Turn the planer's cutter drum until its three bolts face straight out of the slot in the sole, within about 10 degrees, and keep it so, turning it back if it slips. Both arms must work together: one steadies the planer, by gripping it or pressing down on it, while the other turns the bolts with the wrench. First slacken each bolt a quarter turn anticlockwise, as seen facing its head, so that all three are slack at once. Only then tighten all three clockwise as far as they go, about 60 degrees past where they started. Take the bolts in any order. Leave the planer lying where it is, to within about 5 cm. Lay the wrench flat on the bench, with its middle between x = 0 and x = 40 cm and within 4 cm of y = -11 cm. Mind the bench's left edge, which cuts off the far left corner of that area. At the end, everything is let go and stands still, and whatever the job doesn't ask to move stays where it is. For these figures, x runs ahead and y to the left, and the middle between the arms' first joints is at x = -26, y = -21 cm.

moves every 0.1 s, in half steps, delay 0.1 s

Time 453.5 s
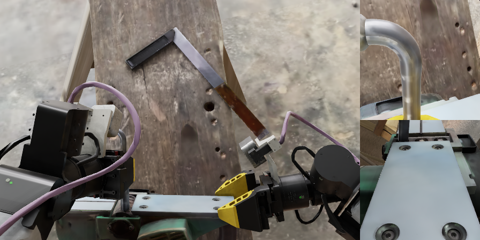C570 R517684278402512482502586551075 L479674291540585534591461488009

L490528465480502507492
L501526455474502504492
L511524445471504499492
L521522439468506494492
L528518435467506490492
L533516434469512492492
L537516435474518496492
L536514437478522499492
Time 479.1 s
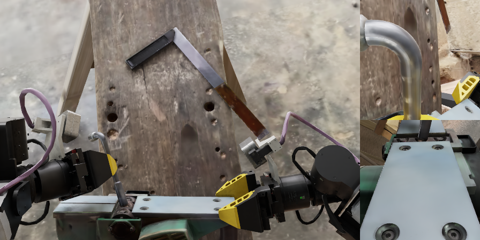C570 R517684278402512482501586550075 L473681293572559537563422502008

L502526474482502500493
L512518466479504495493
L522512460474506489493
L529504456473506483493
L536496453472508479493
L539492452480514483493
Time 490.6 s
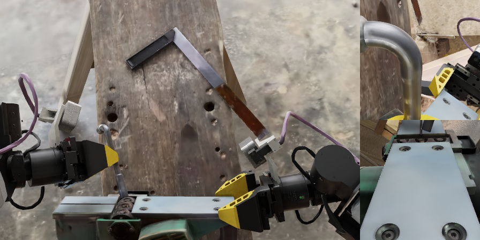C570 R517683278402512482501586551075 L474682297587541526544410497008

L502494500503502495493
L502494500
L502496500
hold
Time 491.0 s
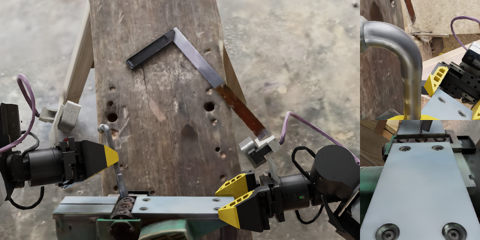C570 R517683278402512482501586551075 L474681297589538525541409496008

hold
hold
hold
L500504492
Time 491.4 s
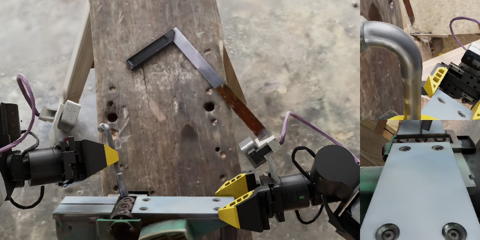C570 R517683278402512482501586551075 L474681297589538526540409495008

L500508484
L499508479
L498504481
L499498487
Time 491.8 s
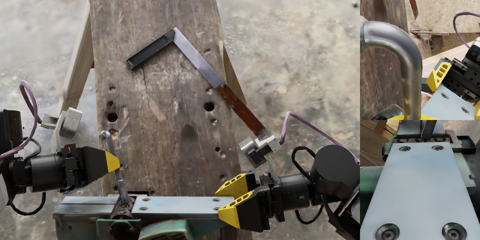C570 R517683278402512482501586551075 L475683295589538525540408498008

L501498486
L501500486
L501504486
L504506484
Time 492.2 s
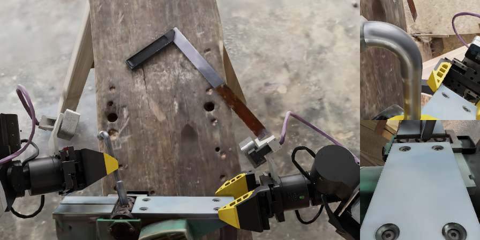C570 R517683278402512482501586551075 L474683294589537527540409494008

L504508483494502501493
L505512481491502502493
L506516477487502503493
L512508470484504498493
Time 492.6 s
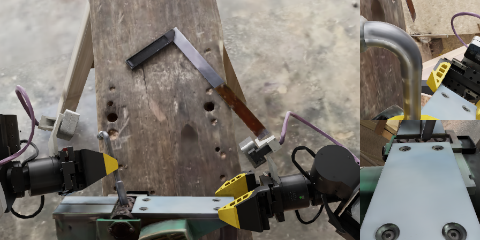C570 R517683278402512482501586551075 L474683294589537527540408494008

L519498465479504493493
L522488462479506487493
L527480459476506482493
L529474456485510486493
L532472454494514490493
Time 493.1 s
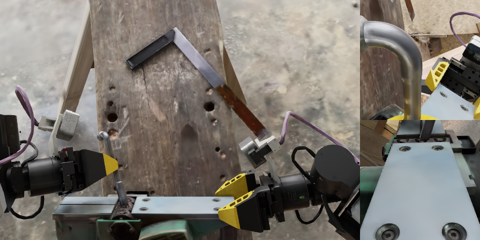C570 R517683278402512482501586551075 L474682294590536527539408494008

L531476458508516500493
L530478460519520505493
L528480462526520511493
L525486465527520515493
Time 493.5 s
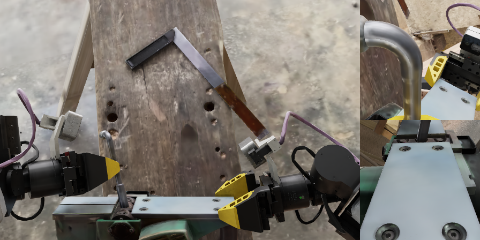C570 R517683278402512482501586551075 L476680292589537526542411481008

L519490474523516514493
L513494481518512513493
L507496489514508512493
L507500489508504508493
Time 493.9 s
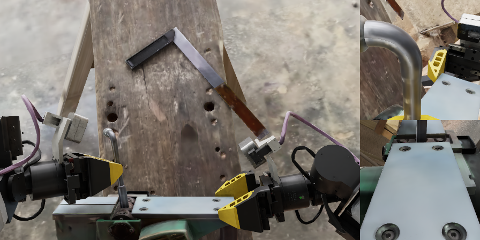C570 R517683278402512482501586551075 L477677291589538526545418464008

L507502489502504507493
L504504491501502506493
L504504491499502506493
L504504491499502506493
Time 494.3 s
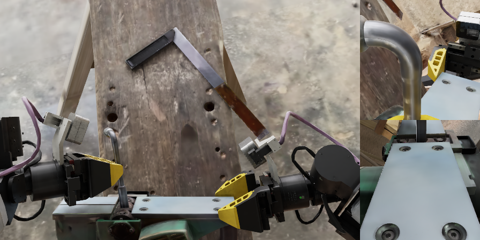C570 R517683278402512482501586551075 L477677291589538527546420462008

L504504491499502506493
L504504491499502506493
L504506493497500505493
L501506494
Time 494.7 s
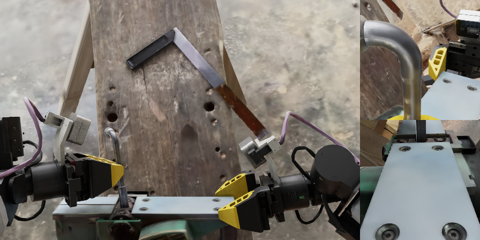C570 R517683278402512482501586551075 L478677291588539527547421460008

L501506494
L501506496
L501506496
L501506496
L501506496
L501506496
L501504496
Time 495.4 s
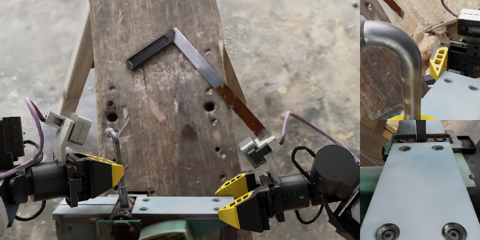C570 R517683278402512482501586551075 L478677291588540527548422459008

L499506494493492513493
L500508492491484527493
L498510491489478538493
L496514491486472542493
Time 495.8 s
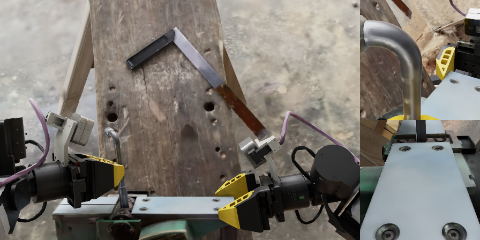C570 R517683278402512482501586551075 L478676291583547530556427460008

L494516490482470541493
L494516490481468543493
L492518490481466543493
L491518487479466542493
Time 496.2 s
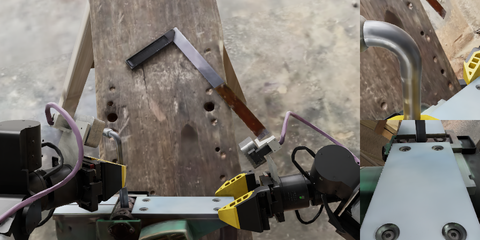C570 R517683278402512482501586551075 L478676291565565540576443469008

L489518487479466544493
L489520487479466544493
L487518486481464545493
L485518486481464545493
